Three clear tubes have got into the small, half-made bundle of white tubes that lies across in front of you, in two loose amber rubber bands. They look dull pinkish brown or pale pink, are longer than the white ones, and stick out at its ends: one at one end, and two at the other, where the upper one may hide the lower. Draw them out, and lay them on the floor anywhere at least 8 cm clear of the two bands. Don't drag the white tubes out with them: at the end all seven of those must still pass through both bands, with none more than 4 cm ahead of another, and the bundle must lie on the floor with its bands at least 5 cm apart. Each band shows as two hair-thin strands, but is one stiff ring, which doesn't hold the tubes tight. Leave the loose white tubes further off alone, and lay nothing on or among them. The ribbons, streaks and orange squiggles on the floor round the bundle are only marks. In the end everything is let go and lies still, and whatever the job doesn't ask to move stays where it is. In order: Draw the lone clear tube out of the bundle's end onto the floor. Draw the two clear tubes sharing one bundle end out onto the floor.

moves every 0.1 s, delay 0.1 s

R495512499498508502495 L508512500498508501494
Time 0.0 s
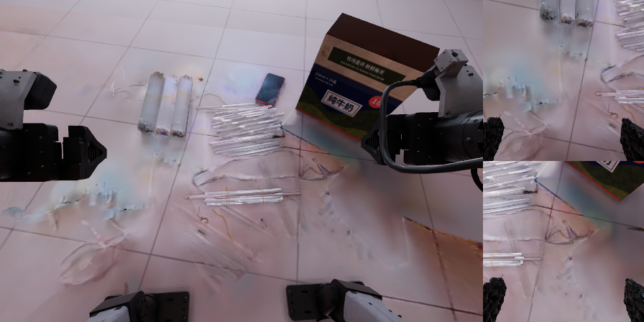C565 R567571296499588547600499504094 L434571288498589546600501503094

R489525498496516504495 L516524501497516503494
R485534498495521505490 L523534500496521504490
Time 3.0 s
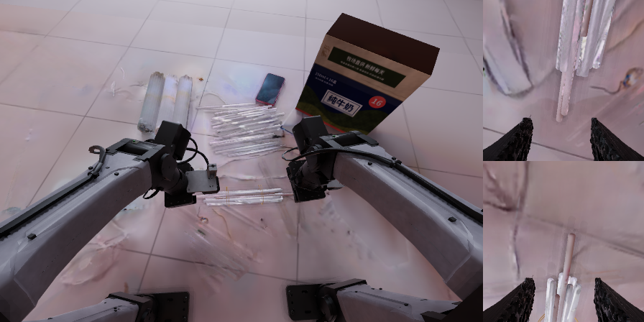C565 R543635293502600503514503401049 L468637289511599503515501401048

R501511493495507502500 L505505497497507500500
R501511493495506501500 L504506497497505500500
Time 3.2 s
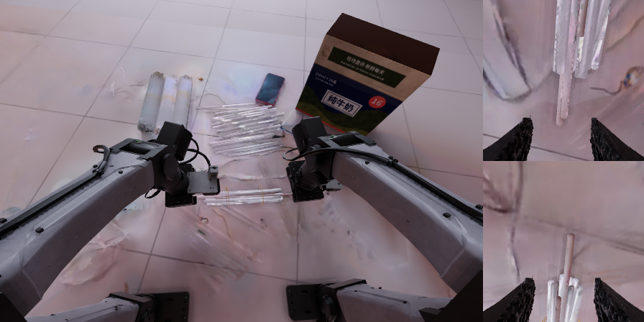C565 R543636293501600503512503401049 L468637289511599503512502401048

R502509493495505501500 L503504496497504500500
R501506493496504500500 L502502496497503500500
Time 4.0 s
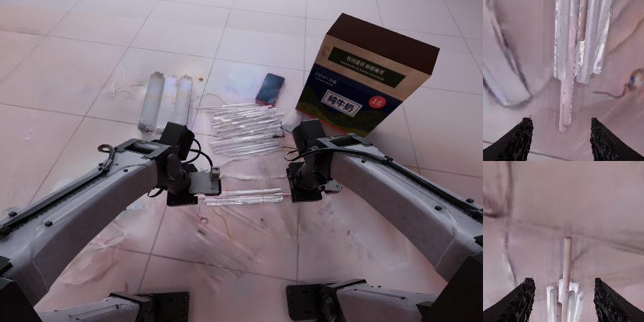C565 R543638293500600501508501400049 L469639290511599503509502400048

R501500494 L500499495
R502500495 L500498496
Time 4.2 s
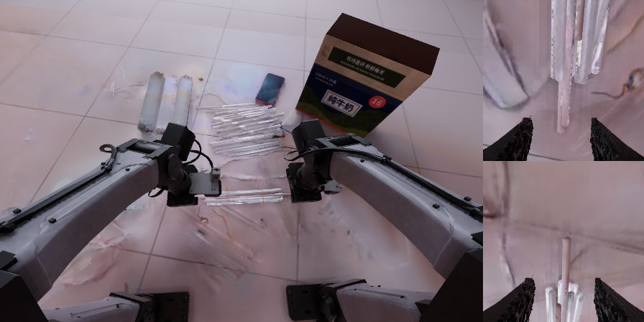C565 R543638292500600500508500400049 L469639289511599501508500400048

R501499496 L501498497
R501499497 L501498498
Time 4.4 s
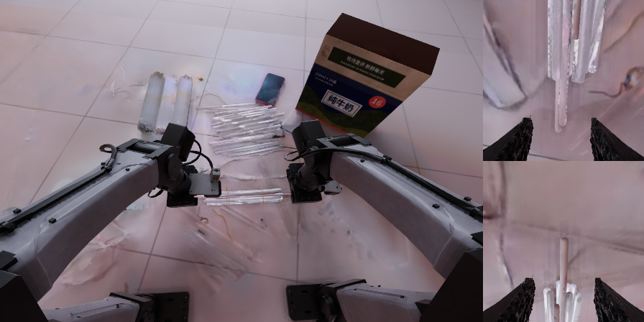C565 R543638292500600499507499400049 L469639289511599500508499400048

R500499498 L501498500
L501498501
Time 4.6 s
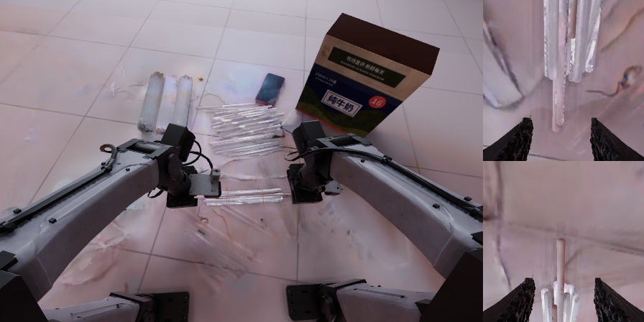C565 R543638291500600499507499400049 L469639288511599500508499400048

L501498501
L501498501
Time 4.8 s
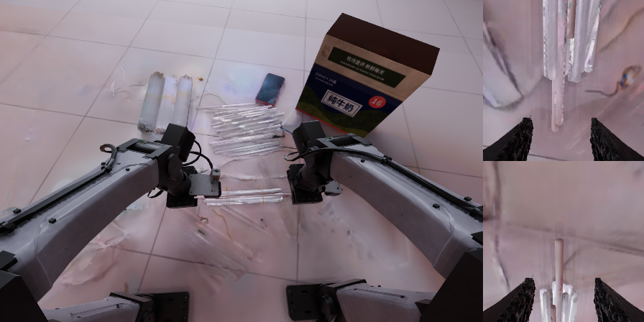C565 R543638291500600498507498400049 L469639288511599500508499400048

L501498501
L501498501
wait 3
R500506502500500500491 L501505502500500500492
R500511504500500500491 L501510503500501500492
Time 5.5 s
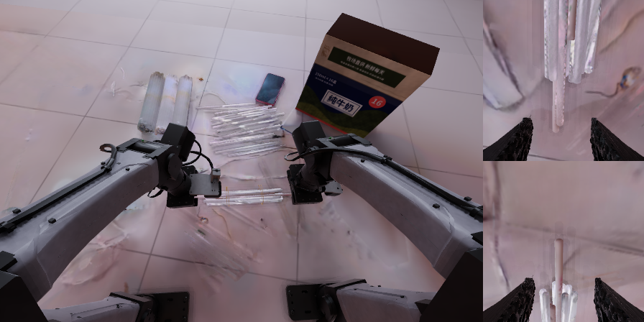C565 R543638291500600498507498400044 L469639288511599500508499400045

R500515505501500500495 L501514503500501500495
R500518506 L501517504
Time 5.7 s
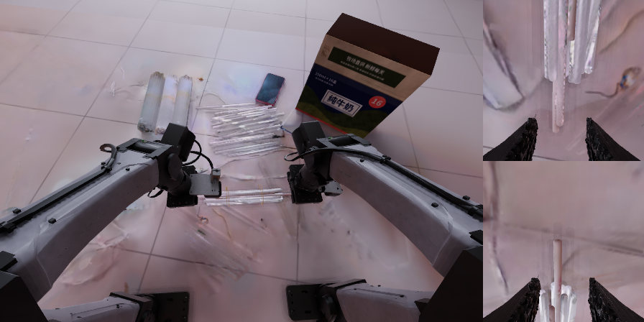C565 R544640290500600497507496400040 L469639288511599500508499400041

R499513508 L501517503
R499511510503500500488 L501517502500501500487
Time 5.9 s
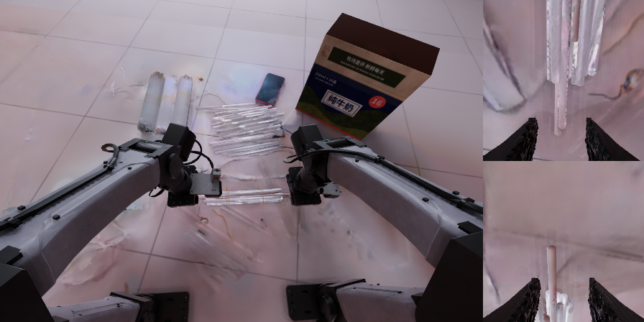C565 R544642290501600496507496400040 L469640289512599500508499400041

R499510510503500501488 L500518500500501500487
R499512509503500500493 L500521498499501500493
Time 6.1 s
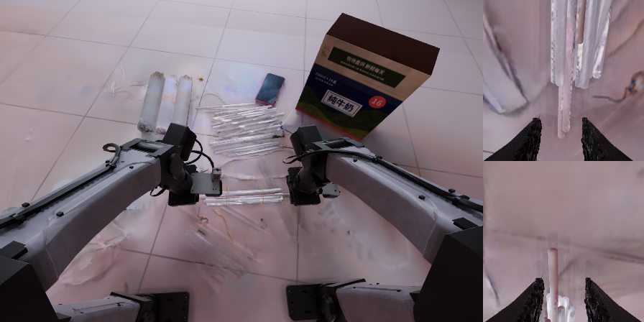C565 R544642290501600496507496400029 L469640290512599501508500400029

R499514508503500500500 L499523496
R499513508503500500500 L499522496
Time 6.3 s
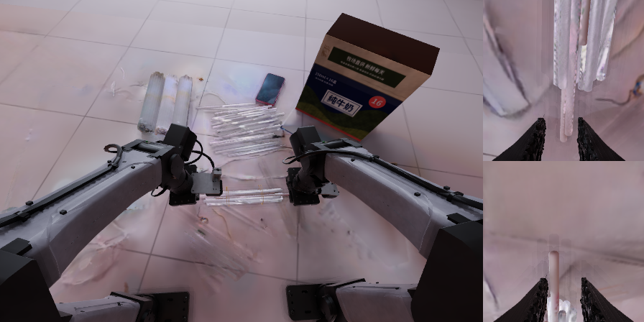C565 R544644290501600496507496400028 L470642290512599501508500400028

R499510509503500500500 L499518497
R499506509504500501500 L499515497
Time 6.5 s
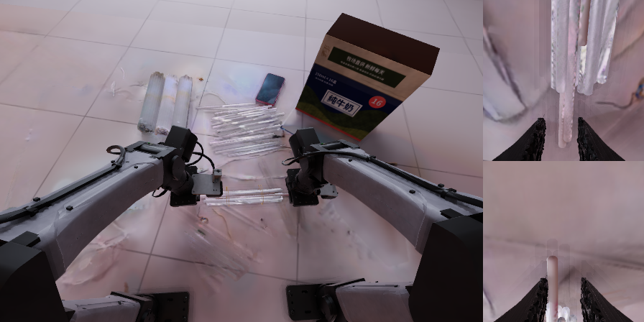C565 R544645290501600496507495400028 L470643290512599501508500400028

R499505508504500501500 L499514496
R499504507503500500500 L498514495
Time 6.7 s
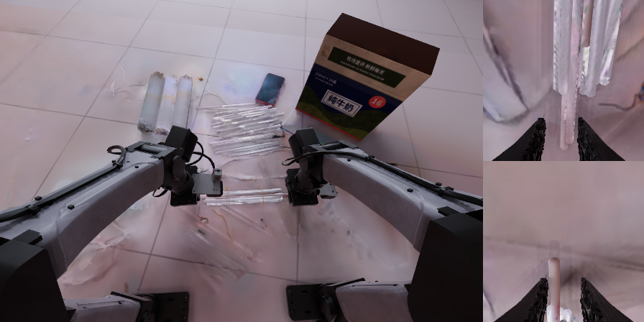C565 R544646290501600496507496400028 L470643291512599501508500400028

R499503508503500500500 L498514495
R499502507 L498514495
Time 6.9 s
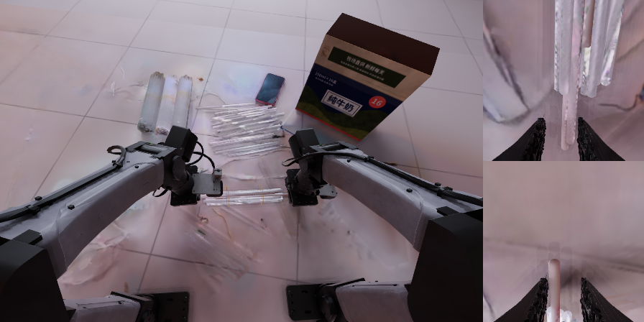C565 R544646291500600497507497400028 L470644290512599501508500400028

R500502505 L498511496
R500501503 L499506499
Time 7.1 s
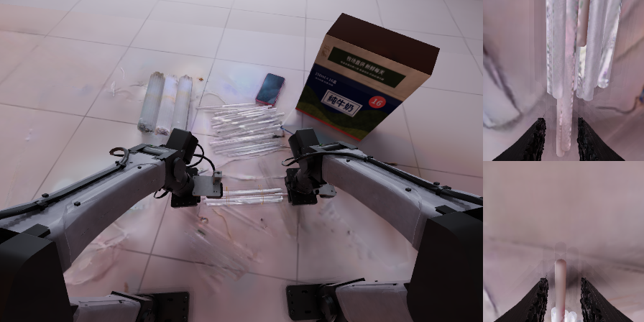C565 R543646292500600498507498400028 L469646289512599499507498400028

L500502501
hold
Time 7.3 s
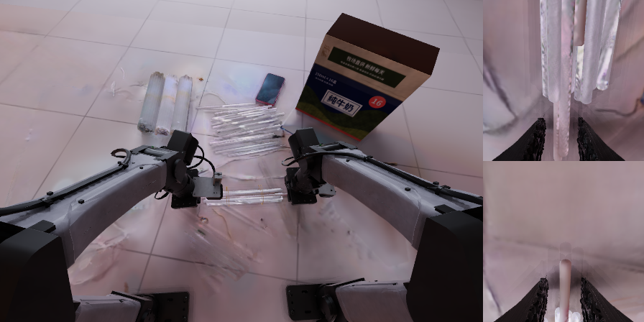C565 R543646292500600499507499400028 L469646289512599500507499400028

hold
hold
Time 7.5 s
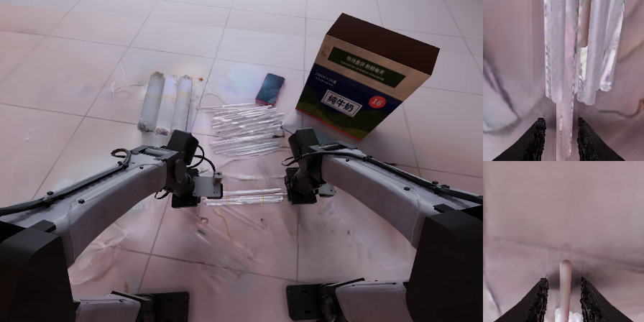C565 R543646292500600499507499400028 L470646290512599500507499400028

L499500498
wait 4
R501500500500500500472 L500500499500500500472
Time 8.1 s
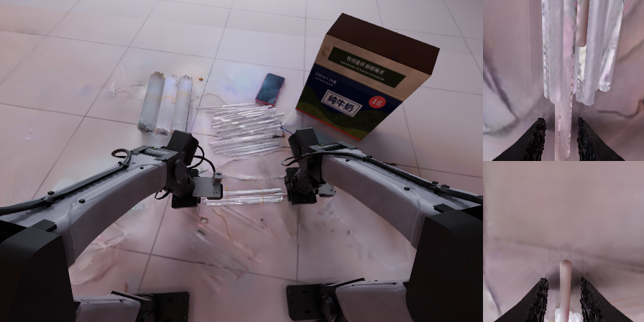C565 R543646292500600499507499400028 L469647289512599500507499400028

R501500500500500500472 L500500499500500500471
R501500500500500500490 L500500500500500500489
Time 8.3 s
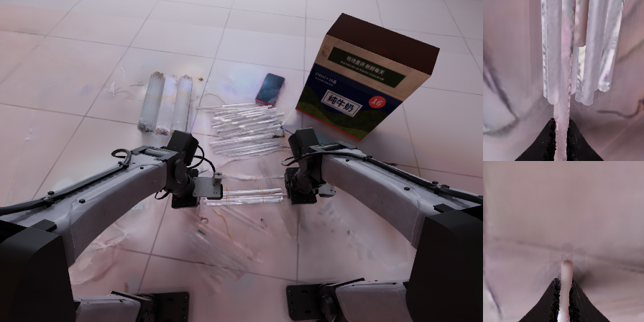C565 R543646292500600499507499400005 L469647289512599500507499400006

R501500500500500500495 L500499500500500500494
R501500500500500500495 L499499500500500500494
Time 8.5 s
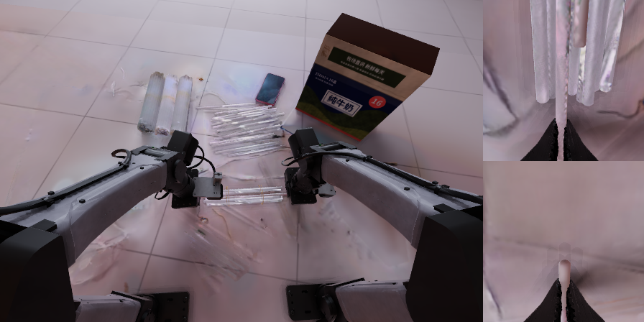C565 R543646292500600499507499400005 L470647289512599500507499400006

R501500500500500500495 L500499500500500500494
R502495500 L499493499
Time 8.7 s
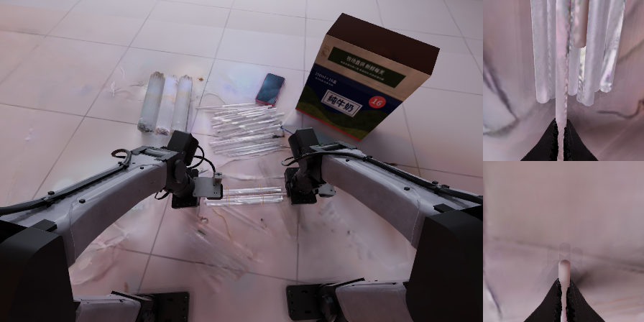C565 R543646292500600499507499400006 L470647289512599500507499400006

R503490500 L498486499
R507487500 L494483499
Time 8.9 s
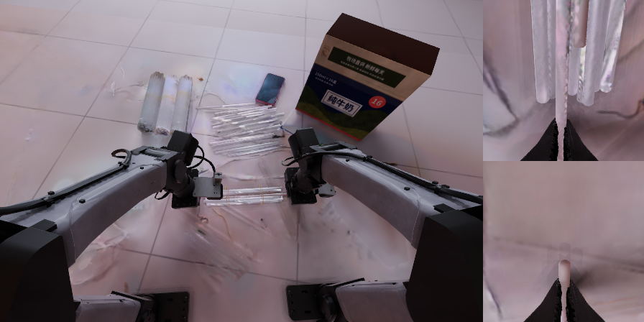C565 R543646292500600499507499400006 L470647289512599500507499400006

R510483501 L490480499
R511484500 L489482499
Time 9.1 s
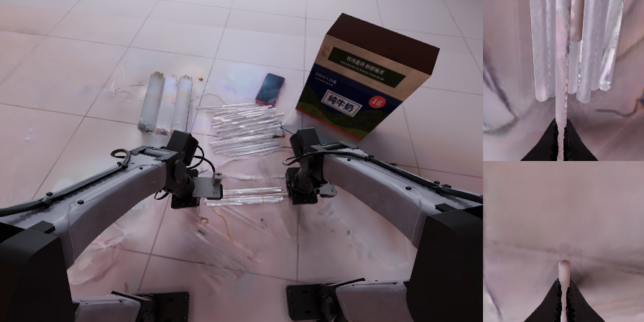C565 R545646291500600497506497400005 L469646288512599499507498400006

R509485501 L489484500
R508486502503498500495 L491487500
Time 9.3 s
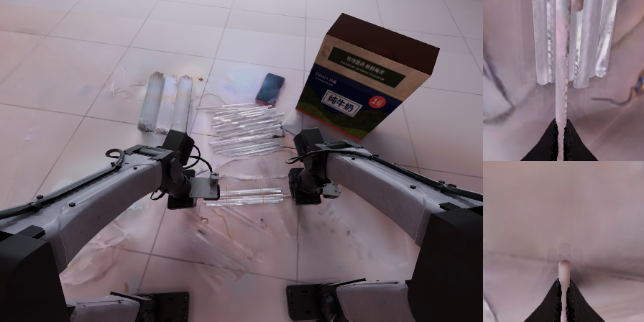C565 R547646291500600496506496400006 L467645288512599498507498400006

R508488501503498500495 L491489500
R506489500 L493490499
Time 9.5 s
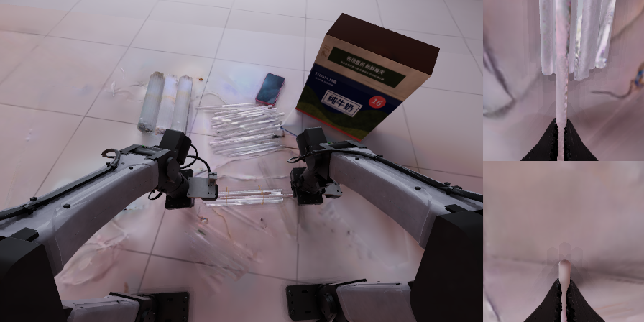C565 R548645291500600497506497400005 L466644288512599499507498400006

R504490500 L495491498
R502491499 L497492498
